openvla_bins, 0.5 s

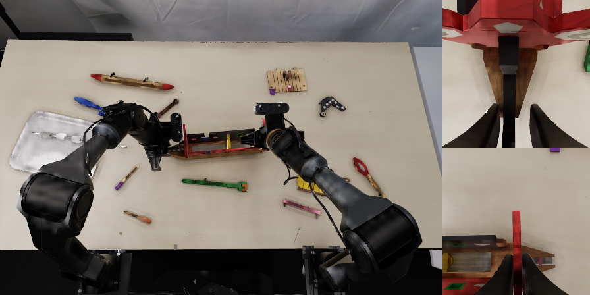R 124 -39 892, -7 -17 98, 99 -9 5, 6. L -158 6 923, 24 34 91, 10 92 -37, 22. Camera 933, 2 -34 -94

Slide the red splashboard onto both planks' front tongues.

128 128 128 129 128 128 0 128 129 129 128 128 128 59
